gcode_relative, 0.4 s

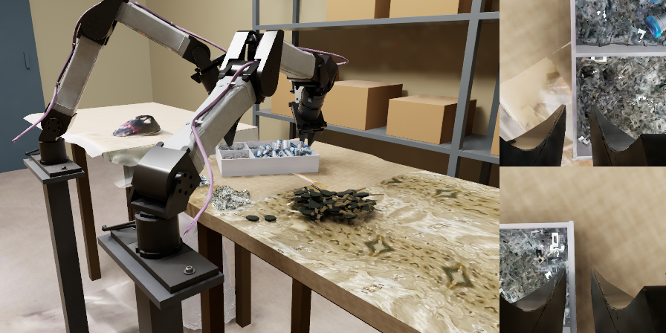R 572 -51 47, 38 58 -72, 87 -50 6, 18. L 410 80 53, 37 -27 -89, -50 -87 6, 18. Camera -233 -812 310, 60 75 -29, 78 -62 0

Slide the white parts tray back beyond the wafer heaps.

T1 G91 G1 X-4.5 Y-5.2 Z0.8 A0.3 B1.5 C-1.3 S0.0
T2 G91 G1 X10.3 Y14.4 Z1.7 A2.1 B-1.2 C1.0 S0.0
